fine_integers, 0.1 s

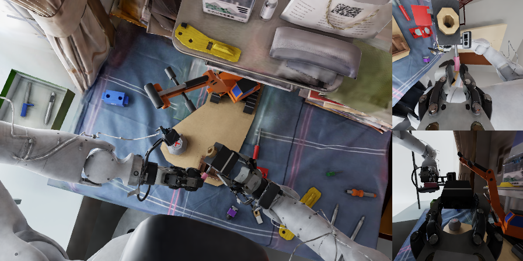R 308 -53 217, 25 80 55, 95 -31 1, 68. L 240 9 253, 11 -96 -25, -14 -27 95, 11. Camera 218 8 1192, 16 4 -99, 27 -96 0
30815,-5260,21690,-9196,-6851,-17171,6754,23973,871,25287,18298,-533,1984,1098

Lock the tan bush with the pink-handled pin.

30608,-5172,21669,-9217,-6817,-17160,2622,23736,1064,25288,18330,-517,2031,0
